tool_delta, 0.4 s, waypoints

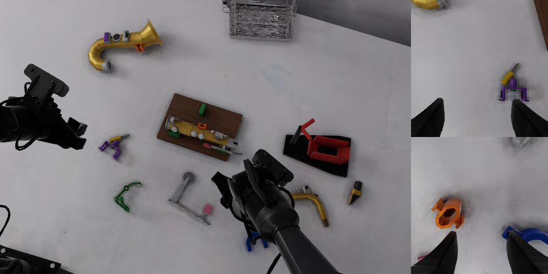R 80 858 159, 3 100 1, 73 -1 -68, 41. L -266 775 317, 27 88 39, 85 -3 -53, 59. Camera 899, 0 94 34, 100 0 0

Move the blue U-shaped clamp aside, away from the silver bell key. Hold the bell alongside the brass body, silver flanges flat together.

R484534495502500440501 L591414602475512519499
